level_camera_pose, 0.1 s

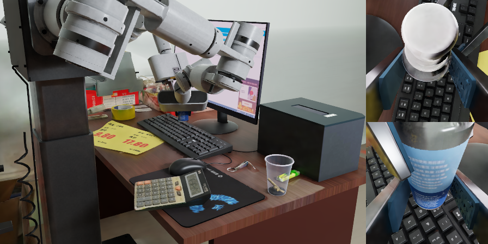R -2 377 1328, 0 53 85, 100 -1 0, 37. L -4 336 1336, 32 87 -38, -76 -1 -65, 38. Camera 460, 0 30 95, 100 1 0
R500594582500553585600499500037 L499584584532587462424499435038

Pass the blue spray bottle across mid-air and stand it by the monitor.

R500594582500553585600499500070 L499584584532587462424499435000
